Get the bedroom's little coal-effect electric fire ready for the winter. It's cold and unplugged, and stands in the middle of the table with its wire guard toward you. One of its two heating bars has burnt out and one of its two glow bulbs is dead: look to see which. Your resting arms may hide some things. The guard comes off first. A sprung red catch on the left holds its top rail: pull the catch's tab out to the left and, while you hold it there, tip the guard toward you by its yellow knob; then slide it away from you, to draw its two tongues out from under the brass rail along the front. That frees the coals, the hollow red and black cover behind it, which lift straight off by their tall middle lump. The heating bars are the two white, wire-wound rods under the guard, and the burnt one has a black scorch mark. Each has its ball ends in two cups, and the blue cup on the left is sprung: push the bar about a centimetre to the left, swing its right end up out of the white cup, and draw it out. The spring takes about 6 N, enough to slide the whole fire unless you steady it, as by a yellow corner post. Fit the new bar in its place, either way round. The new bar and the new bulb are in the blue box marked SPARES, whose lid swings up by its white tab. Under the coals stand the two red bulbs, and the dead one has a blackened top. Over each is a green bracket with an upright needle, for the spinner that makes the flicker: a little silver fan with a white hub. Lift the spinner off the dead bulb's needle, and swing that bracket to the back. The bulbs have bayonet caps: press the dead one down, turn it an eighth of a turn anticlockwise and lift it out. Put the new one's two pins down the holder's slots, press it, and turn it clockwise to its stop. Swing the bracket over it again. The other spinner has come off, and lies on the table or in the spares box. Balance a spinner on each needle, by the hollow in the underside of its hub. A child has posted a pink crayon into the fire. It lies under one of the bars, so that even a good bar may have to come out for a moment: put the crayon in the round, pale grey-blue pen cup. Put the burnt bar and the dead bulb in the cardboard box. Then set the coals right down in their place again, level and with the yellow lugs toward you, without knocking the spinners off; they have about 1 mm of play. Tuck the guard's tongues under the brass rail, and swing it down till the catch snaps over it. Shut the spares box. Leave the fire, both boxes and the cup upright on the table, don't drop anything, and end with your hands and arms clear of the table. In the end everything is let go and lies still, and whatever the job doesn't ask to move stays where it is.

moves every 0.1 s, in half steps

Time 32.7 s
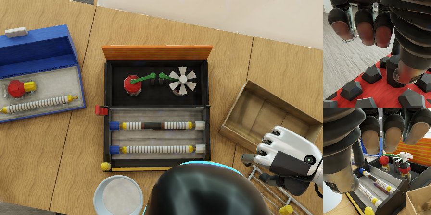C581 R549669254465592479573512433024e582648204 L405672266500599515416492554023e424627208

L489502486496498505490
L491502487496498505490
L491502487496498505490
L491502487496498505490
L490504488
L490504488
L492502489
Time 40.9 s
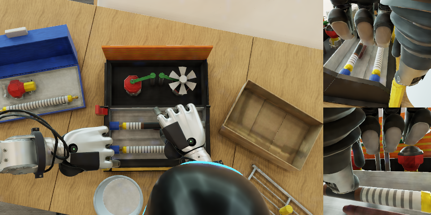C581 R510699277463589527524537410024e557677207 L481690256511598482598492519029e426633232

R485490495504496502500 L503504490
R485490495 L506500492495500497500
R485490495504496502500 L506500492495500497500
R485490495504496502500 L506500492495500497500
R487492494 L504500491495498497500
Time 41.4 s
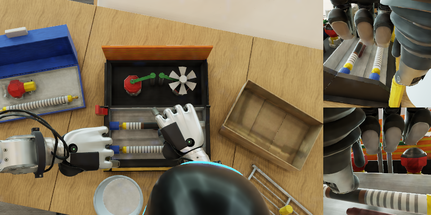C581 R509698277463589527525538411024e557677207 L481690256511598482598493518029e426633232

R493496497 L504500491495498497500
R495498497 L504500491495500497500
L506498492
L506498492
L504500491495498497500
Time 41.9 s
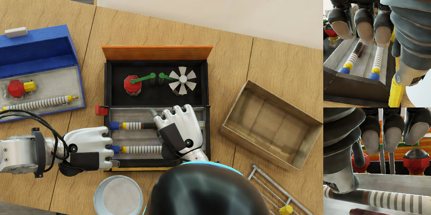C581 R508698276462588527525538411024e557678207 L481690256511598482598493518029e426633232

L504500491495498497500
L506500492495498497500
L506500492
L506498492495498497500
L506498492495500497500
L506498492495500496500
L506498492495498496500
L504500491495498497500
L504500491
L504500491
L506498492
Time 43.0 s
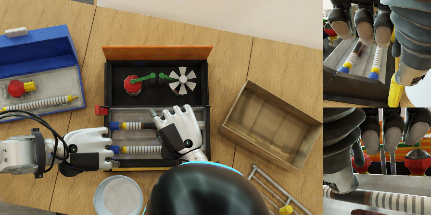C581 R508698276462588527525538411024e557678207 L481690256510598481598493518029e426634232

L506498492
R500510500 L507508490495500496500
R500520500 L507518490495500496500
R500528500 L507528490495500496500
R500530500 L505530489495500496500
R500530500 L503530488495500496500
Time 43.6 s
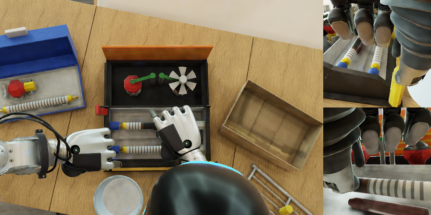C581 R508702276463588528525539411023e556678207 L482695256513598482598491518029e427636232

R501530498 L504530487495500497500
R501520498 L503520488
R498510499 L505510489
R498504499500498500478 L504502491495500497468
R498502499500500500478 L507500490495500497468
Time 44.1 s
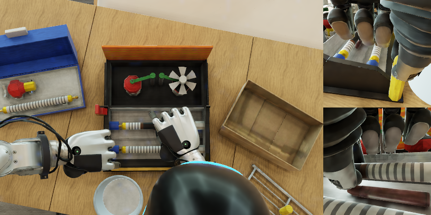C581 R508704276462588528526539412014e556678207 L482698255513597482598490518014e428638232

R500502500500500500490 L505502489495500497489
R500502500500500500490 L505500489495500497489
R502502501500500500490 L505500489495500497489
L505500489
L505500489
L505500489
L505500489
L505500489
L505500489
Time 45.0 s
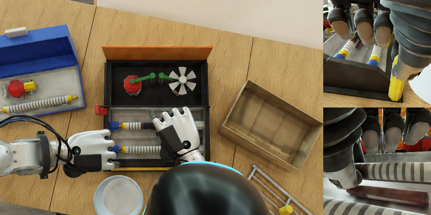C581 R508704276462588528525539412014e556678207 L482698255513597482598491518015e428638232

L505500489
L504500491
L504500491
L503500493
L503500493
L503500493
L503500493
L503500493
L503500493
L503500493
L503500495
L503500495
L502500496
L502498496
L502500496
L502500496
L503500495
L502500496
L502498496
L502498496
R493500497 L504498495
R485498495499498502490 L506498496499502497490
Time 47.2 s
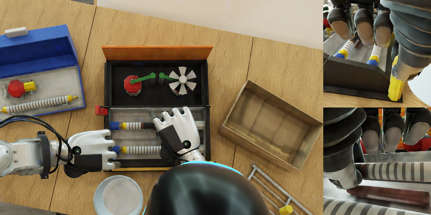C581 R508704277462588528525539411014e555678207 L482698255513597481598490519015e429638232

R478498494 L508496497
R473496491498494504490 L512494497500502496490
R469496491500494504490 L513492500501502494490
R465494490502492505490 L516492499501502494490
R468494489502492505490 L514492498501502494490
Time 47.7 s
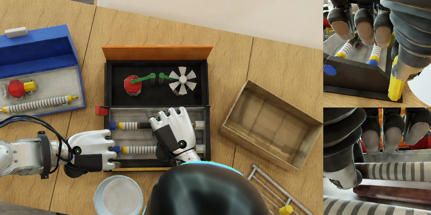C581 R506705277462588528523538411014e554679207 L482698255513597481598490519015e429638232

R476492490503492504490 L514492498501502494490
R478494490501492503490 L514492498501502494490
R478494490501492503490 L514494498501502494490
R478490491501492498490 L514494498501502494490
R478486490503492495490 L514494498501502494490
R478484490502492492490 L514494498501502494490
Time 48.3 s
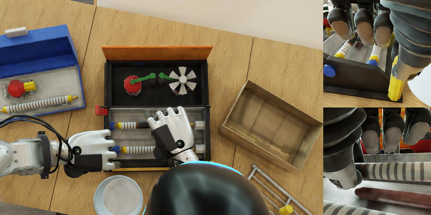C581 R506704277465589528525538411014e553679207 L482698255513597481598490519015e429638232

R478484490503492490490 L514492498501502494490
R478484490501492489490 L513492500501502494490
R477482489503492490490 L513492500501502494490
R478486490503492495490 L514494498501502494490
R478490491502492501490 L514494498501502494490
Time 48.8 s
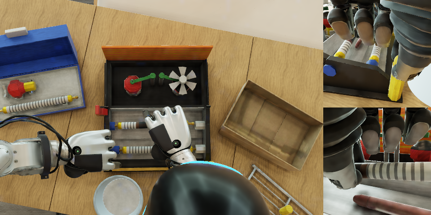C581 R506702277473592528528535411014e553679208 L482698255513597481598490519015e429638232

R488492492502492501490 L510496498
R500494496501494498490 L506496496499502497490
R510494498502496496490 L502498496
R516496499500498496490 L500500496500502500490
R516498499 L500500496
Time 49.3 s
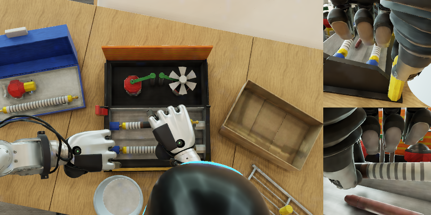C581 R508702277475593528530535411014e554679208 L482698255514597481598490519015e429638232

R517498497 L502500496
R519496498501500498490 L502500496
R519494498 L500500496
R513492502 L502500496
R507492503
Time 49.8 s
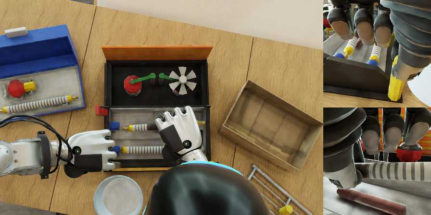C581 R511702276477593527531533411014e557677207 L482698255514597480598490519015e429638232

R501492503 L500500496
R501492503
R501492503
R499494502
R501494503
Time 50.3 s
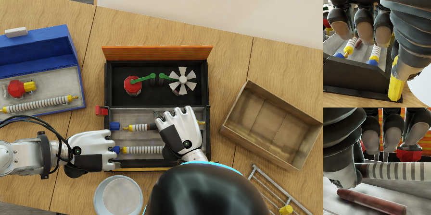C581 R511702276476593527531533411014e557677207 L482698255514597481598490519015e429638232

R501494503
R501494503
R501494503
R501494503
R499494502
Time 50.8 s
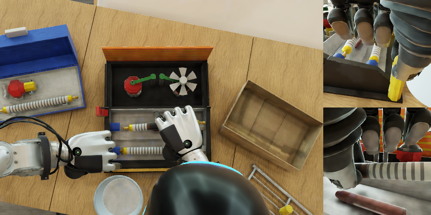C581 R511702276476593527531534411014e557677207 L482698255514597481598490519015e429638232

R500496500
hold
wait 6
R502484501501502503490 L500500500500500500519
R504468500502506505490 L500500500500498500519
R502446510500492513490 L500500500500500500512
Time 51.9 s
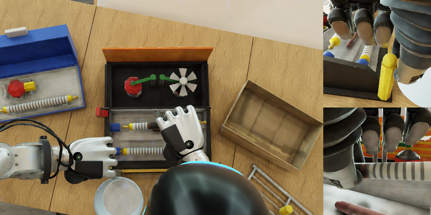C581 R512698276474592529529536411014e558677207 L482698251514596477598490516024e428638231

R498434521498476517490 L498500521506494501500
R519434520486478520490 L497470525506492501500
R539438510473492520490 L495442524506492501500
R573446500459514516490 L468428547504476500500
R593446501454526513490 L444432570505460498500
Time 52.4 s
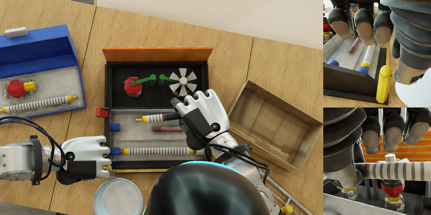C581 R521686279464592513530525408014e567671212 L478691252513596476598492520025e426632230

R607454499454532507490 L415446592506442501500
R614458498459532502490 L405452605507434499500
R622472497471526495490 L408466607512432499500
R627482499483520489490 L414478600514432498500
R638502500501508476491 L423494589516432499500
